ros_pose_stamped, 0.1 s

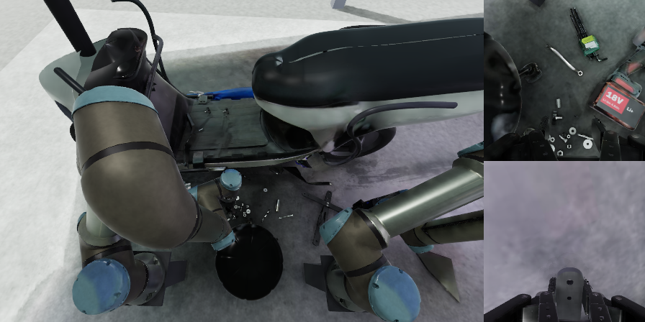R 296 -583 38, -7 41 -91, -87 42 26, 32. L 282 96 219, -8 15 -99, 83 56 2, 54. Camera 73 2 1131, 45 2 -89, 2 -100 -1
right_pose: {position: {x: 0.2958, y: -0.5834, z: 0.0381}, orientation: {x: -0.499, y: 0.840, z: 0.199, w: 0.077}}
right_gripper: {position: 0.0317}
left_pose: {position: {x: 0.2824, y: 0.0962, z: 0.2190}, orientation: {x: -0.469, y: -0.879, z: -0.047, w: 0.071}}
left_gripper: {position: 0.0538}

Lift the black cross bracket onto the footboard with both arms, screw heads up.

right_pose: {position: {x: 0.2946, y: -0.5792, z: 0.0380}, orientation: {x: -0.499, y: 0.840, z: 0.199, w: 0.077}}
right_gripper: {position: 0.0002}
left_pose: {position: {x: 0.2825, y: 0.0962, z: 0.2191}, orientation: {x: -0.469, y: -0.879, z: -0.046, w: 0.070}}
left_gripper: {position: 0.0540}
